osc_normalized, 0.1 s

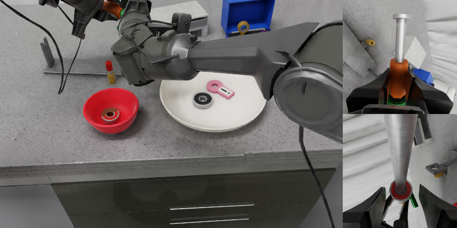R 454 24 150, 96 9 -26, -27 19 -94, 55. L 501 69 148, 56 -43 -71, 56 -42 71, 24. Camera -133 -34 480, 69 -1 -72, -4 -100 -2

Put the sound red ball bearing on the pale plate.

[0.000, 0.000, 0.000, 0.000, 0.000, 0.000, -0.11, 0.000, 0.000, 0.000, 0.000, 0.000, 0.000, 1.00]
